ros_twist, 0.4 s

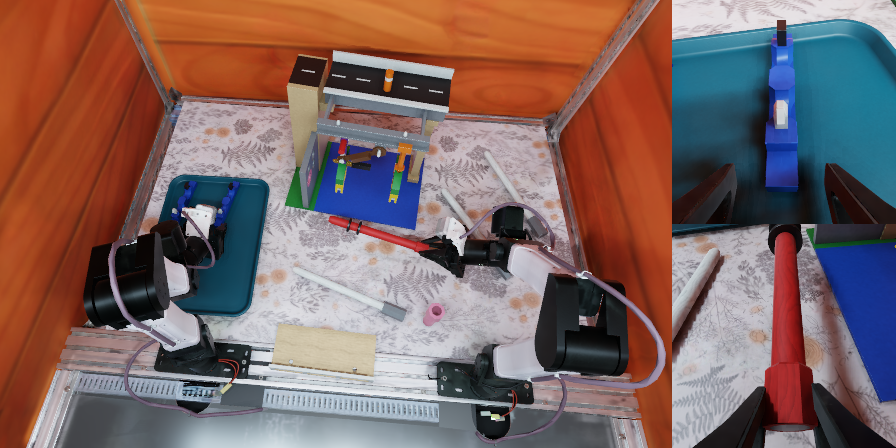R 272 -169 85, 22 86 -47, 97 -24 0, 25. L 318 346 28, 86 -14 -49, -17 -98 -1, 50. Camera -135 19 940, 47 2 -88, 8 -100 2

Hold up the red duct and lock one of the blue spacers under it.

right_twist: {linear: {x: 0.000, y: 0.000, z: -0.001}, angular: {x: 0.00, y: 0.00, z: 0.00}}
right_gripper: {position: 0.000}
left_twist: {linear: {x: 0.008, y: -0.004, z: -0.008}, angular: {x: 0.00, y: 0.00, z: -0.01}}
left_gripper: {position: 0.051}
